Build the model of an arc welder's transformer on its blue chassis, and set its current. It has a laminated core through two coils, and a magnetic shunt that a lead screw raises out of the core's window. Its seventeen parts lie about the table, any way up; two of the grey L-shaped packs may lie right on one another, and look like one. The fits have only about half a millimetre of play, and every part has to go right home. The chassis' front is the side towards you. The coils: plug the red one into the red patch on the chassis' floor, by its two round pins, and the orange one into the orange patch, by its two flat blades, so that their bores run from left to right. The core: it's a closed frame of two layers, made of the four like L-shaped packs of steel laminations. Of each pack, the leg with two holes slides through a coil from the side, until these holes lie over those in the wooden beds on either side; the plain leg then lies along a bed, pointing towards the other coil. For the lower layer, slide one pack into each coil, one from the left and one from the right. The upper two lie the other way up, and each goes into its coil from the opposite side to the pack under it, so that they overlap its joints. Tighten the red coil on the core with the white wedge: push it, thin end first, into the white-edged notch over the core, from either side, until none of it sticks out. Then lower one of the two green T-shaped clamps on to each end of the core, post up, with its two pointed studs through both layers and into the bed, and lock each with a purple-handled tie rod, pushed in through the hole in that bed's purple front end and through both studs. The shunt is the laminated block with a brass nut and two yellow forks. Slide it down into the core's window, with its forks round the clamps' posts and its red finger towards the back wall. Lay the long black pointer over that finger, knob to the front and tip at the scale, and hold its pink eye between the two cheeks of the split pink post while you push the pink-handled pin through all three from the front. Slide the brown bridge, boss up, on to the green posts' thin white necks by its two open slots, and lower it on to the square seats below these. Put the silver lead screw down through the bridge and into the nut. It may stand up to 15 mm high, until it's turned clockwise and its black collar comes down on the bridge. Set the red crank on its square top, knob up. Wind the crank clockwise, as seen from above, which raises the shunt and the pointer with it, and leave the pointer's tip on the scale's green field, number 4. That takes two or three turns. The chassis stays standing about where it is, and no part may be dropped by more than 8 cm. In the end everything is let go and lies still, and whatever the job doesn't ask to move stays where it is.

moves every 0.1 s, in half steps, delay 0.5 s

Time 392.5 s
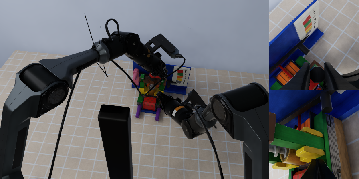C548 R526679402463543582561578486000 L527651407555577534551502414014

R522608446459502484500 L445510508
R522610446459502484500 L472506504
R522610444459502484500 L502504498502502500490
R522610444459502484500 L510502497
R522608444459502484500 L510502498
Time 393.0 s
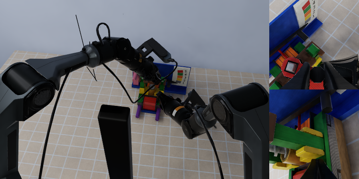C548 R526679402463543582561578486000 L520652403555576534553501415014

R522608446459502484500 L504502501
R524610446459502484500 L502502502
R522610444459502484500 L503504504
R522610444459502484500 L503504504
R522610444459502484500 L503502504
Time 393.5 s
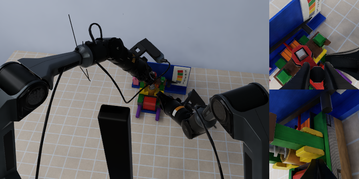C548 R526679402463543582561578486000 L516652403555576534552501415014

R522610444459502484500 L502502502
R522608444459502484500
R522610446459502484500
R522610444459502484500
R522610444459502484500 L470502519500496500490
R522610444459502484500 L443504535500492500490
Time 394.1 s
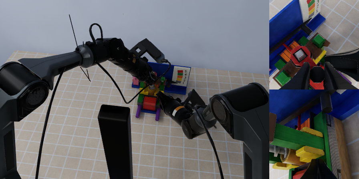C548 R526679402463543582561578486000 L517652403555576535552501415014

R522608446459502484500 L439498550502492500490
R522608446459502484500 L441494562506492499490
R524610444459502484500 L457490561508494499490
R524610444459502484500 L470490557508496499490
R524610444459502484500 L480490554506498501490
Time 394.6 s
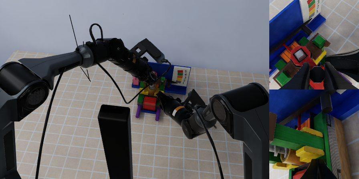C548 R526679402463543582561578486000 L516652404555576535553501415014

R524610444459502484500 L487490548
R524610444459502484500 L506490538502502502490
R524610444459502484500 L522490527502504502490
R524610444459502484500 L537492517502506500490
R524608444459502484500 L547492505500508500490
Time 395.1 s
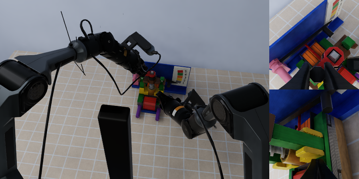C548 R525679402463543582561578486000 L511651413555574539556502417014

R524608444459502484500 L555496492496510501490
R524610444459502484500 L564498482496510501490
R524610444459502484500 L566502470494510501490
R524610444459502484500 L565506460492510501490
R524608444459502484500 L556510453492508503490
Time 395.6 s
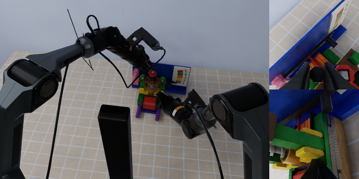C548 R526679402463543582561578486000 L515651418556574537553502415014

R524610444459502484500 L551512452492506503490
R524610444459502484500 L548514446492506501490
R524610444459502484500 L545516438492506501490
R522610444459502484500 L536520434490504502490
R522610444459502484500 L530524431490504502490
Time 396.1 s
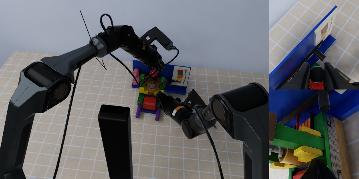C548 R526679402463543582561578486000 L526650416557575534550501413014

R522610444459502484500 L518524433488502502490
R522610444459502484500 L506524432488502502490
R522610444459502484500 L489526441488502502490
R522610444459502484500 L472526452488500504490
R524610444459502484500 L456524464490498503490
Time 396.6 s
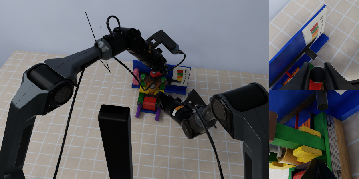C548 R526679402463543583561578486000 L528651412555576534550503413014

R524610444459502484500 L442522478493496505490
R524610444459502484500 L432518492495494505490
R524610444459502484500 L426516505497492505490
R524610444459502484500 L420514518499492504490
R524610444459502484500 L415512529501492506490
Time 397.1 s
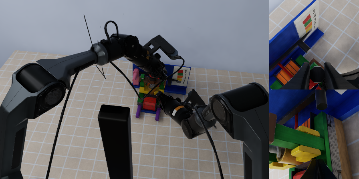C548 R526679402463543583561578486000 L526651407555575535552502415014

R524608444459502484500 L422506544503492504490
R524610444459502484500 L430500557507492503490
R524610444459502484500 L443494561508494501490
R524610444459502484500 L454492560510496498490
R524610442459502482500 L469492551508498499490
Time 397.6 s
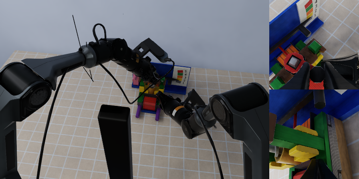C548 R526679402463543583561578486000 L518651403555576535554499416014

R524610444459502482500 L474490553508500501490
R524610444459502482500 L485490551506500501490
R524610442459502482500 L493490546
R524610442459502482500 L513490534502502502490
R524610442459500482500 L530490524502506502490
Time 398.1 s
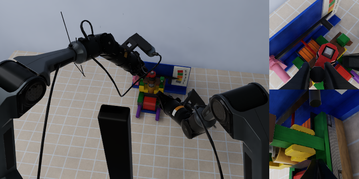C548 R525679402463543583561578487000 L510651411555574538556501417014

R524610442459500484500 L544492511502508500490
R524610442459502484500 L555496500500508500490
R524610444459502484500 L559498489496508501490
R524610442459502484500 L565502476494510501490
R524610442459502484500 L563504464492510501490
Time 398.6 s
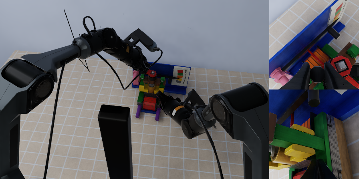C548 R525679402463543583561578486000 L513651417556574537554501416014

R524610444459502484500 L562508458492510503490
R524610444459502484500 L553512451492508503490
R524610442459502484500 L551514448492506503490
R524610442459502484500 L546516442492506501490
R524610442459502484500 L543518435490506502490
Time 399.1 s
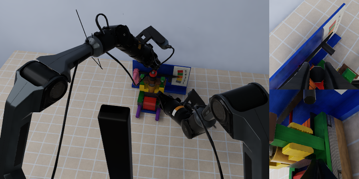C548 R525679402463543583561578486000 L523650418557574535551502414014

R524610442459500482500 L534522432490504502490
R524610442459500482500 L524524432490502502490
R524610442459502484500 L512524431488502502490
R524610442459502484500 L500526433488502502490
R524610442459500482500 L480526446488500502490
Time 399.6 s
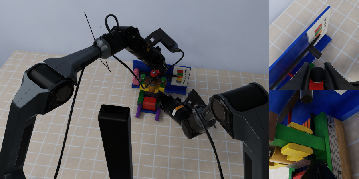C548 R526679402463543583560578486000 L528650414555576534549503413014

R524610442459500482500 L463524459488498504490
R524610442459502484500 L474516476492498501490
R524610442459502484500 L487506494498498500490
R524608442459502484500 L491506497
R524610442459502484500 L491506495
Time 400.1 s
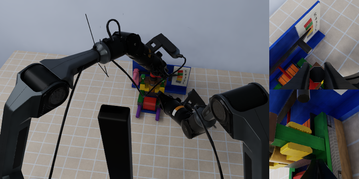C548 R526679402463543583560578486000 L528651408555576535551503414014

R524610442459502484500 L491508495
R524610442459502482500 L491508495
R524610442459502482500 L491508495
R524610442459500484500 L489508496
R524610442459500482500 L491508495
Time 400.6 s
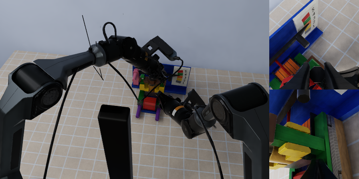C548 R525679402463543583561578486000 L526651406556575536552502415014

R524610442459502484500 L493506493
R524610442459502484500 L493506495
R524610442459502482500 L495506495
R524610442459502482500 L495506497
R524610442459502484500 L495504497
R524610442459500482500 L498504498
R524610442459500482500 L498504498
R524610442459502484500
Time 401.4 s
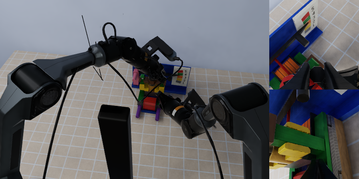C548 R525679402463543583561578486000 L526651406556575536553502415014

R524610442459502484500
R524610442459502482500
R524610442459502482500
R524610442459502484500 L497510492494502503490
R524610442459500482500 L495518483491502505490
R524610442459500482500 L479520485491500507490
R524610442459502484500 L462524488491498507490
R524610442459502484500 L455520495495496505490
R524610442459502484500 L452518503497494505490
R524610442459502484500 L451512513500494502490
R524610442459502484500 L453510521502492502490
R524610442459502484500 L487508508502498500490
R524610442459502484500 L521502493504504497490
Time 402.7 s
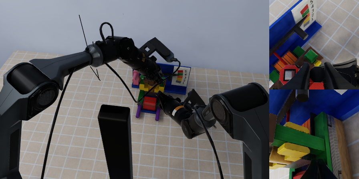C548 R525679402463543583561578486000 L523652404554577534552501415014

R524610442459502484500 L525504492
R524610442459502484500 L519504495
R524608442459502484500 L517504495
R524610442459502484500 L517504495
R524610442459502484500 L517504495
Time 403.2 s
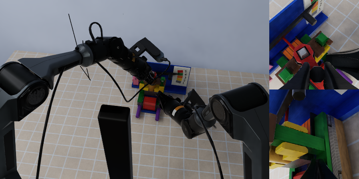C548 R525679402463543583561578486000 L516652404553577535554500416014

R524610442459502482500 L517504495
R524610442459502484500 L516504498
R524610442459500484500 L512504498
R524610442459500482500 L508502499
R524610442459502484500 L506502499
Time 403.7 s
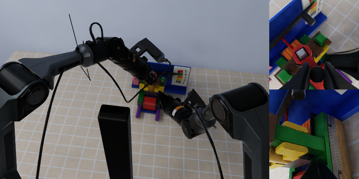C548 R525679402463543583561578486000 L516652403554577535553501415014

R524610442459502484500 L504502501
R524610442459502482500
R524610442459502482500
R524610442459502482500
R524610442459500482500
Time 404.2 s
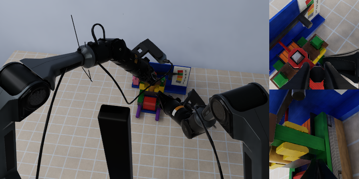C548 R525679402463543583560578486000 L518652403554576535553501415014

R524610442459500482500
R512556472480500491500 L498502500500500500518
R500500502500500500500 L500502500500500500518
R502508500 L500500500500500500513
R505520493494502499500 L500482502
R503518493494502499500 L491456497
R503520493493502497500 L483434493
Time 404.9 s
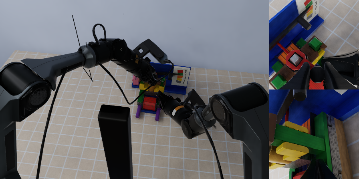C548 R525679402463543583561578486000 L519652403555576535552501415016

R508496485493502497500 L465410493506496497500
R509472478493500497500 L451394499508494497500
R512450472493500497500 L411392512510480497500
R514430476 L375398519510468497500
R541412480498504488500 L345420516510458498500
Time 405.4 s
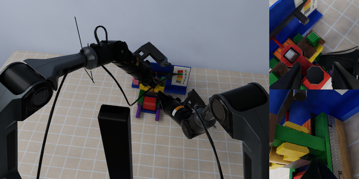C548 R525679403463542583561579487000 L518654401553578532552499415031

R568402480498506476500 L333440509508454499500
R601404474498508462500 L330460498508452499500
R622414465497508452500 L328468490510450497500
R634428451492508447500 L331480479512450496500
R638438439490508445500 L334488473516448496500
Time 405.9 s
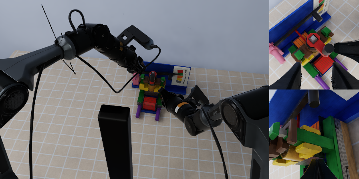C548 R527670400464544582562577485000 L504637401551577539562499421031

R636450423486506446500 L341502464518448497500
R630456411484504446500 L343512455518446497500
R622466397480502446500 L361520452518452497500
R616474385475498445500 L379526450516456498500
R595486382474496449500 L411524461516468500500
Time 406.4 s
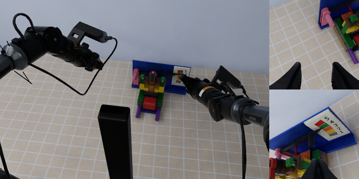C548 R549650395482552584580557482000 L469633397535577554585499447031

R578496385473494458500 L435522473514476500500
R552510405477494469500 L464506491514486502500
R535518424480494477500 L482490503512492502500
R515516455488496490500 L489480508512496502500
R504510475493498495500 L493480509510500502500
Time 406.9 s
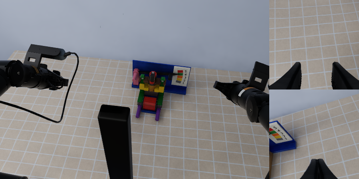C548 R576640377506562578595522476000 L440641385515573566598499479031

R498504488 L495480509510502502500
R497502490 L497482509510502502500
R497502490 L497484507508500501500
R497502490 L499490504
R497502492 L498494502
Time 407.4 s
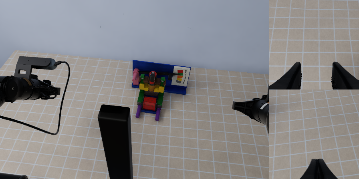C548 R587641362516569570597500478000 L434645382509572569599499488031

R497502496
hold
hold
R500500500500500500540
R500500500502500500540
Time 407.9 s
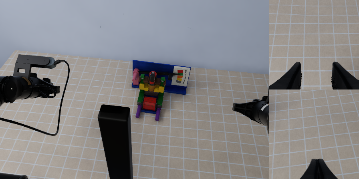C548 R587641362516570570597500478000 L434643383509569571599501487031

R500500500502500500528
R500498500500500500508
R500496502
R500496502
R500496502
R500496502
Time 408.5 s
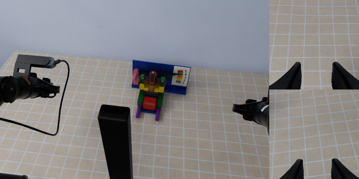C548 R586642361516570570597500478036 L434643383509569571599500487031

R500496502
hold
hold
hold
hold
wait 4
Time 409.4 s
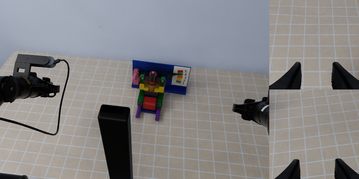C548 R586641361516570570597500478040 L434642383509569572599500488031

hold
hold
hold
hold
hold
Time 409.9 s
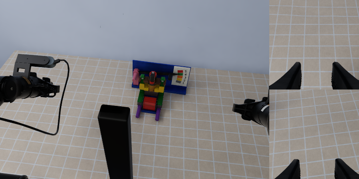C548 R586641361516570570597500478040 L434642383509569572599500488031

hold
hold
hold
hold
hold
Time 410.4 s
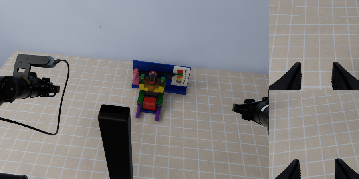C548 R586641361516570570597500478040 L434642383509569572599500488031

done
